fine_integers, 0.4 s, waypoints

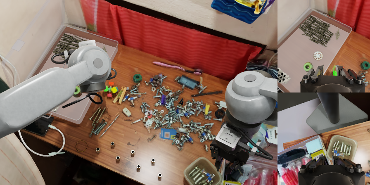R 275 -240 117, -25 0 -97, 70 70 -18, 20. L 643 62 120, 50 2 -86, 3 -100 0, 35. Camera 125 22 914, 48 -9 -87, -19 -98 0
27530,-24014,11685,-11358,-26769,1398,2042,64253,6175,12004,-30227,-456,-8157,3481

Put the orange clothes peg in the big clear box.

27552,-24029,11702,-11359,-26772,1410,2031,63097,2723,9105,-30228,4048,-8142,3420
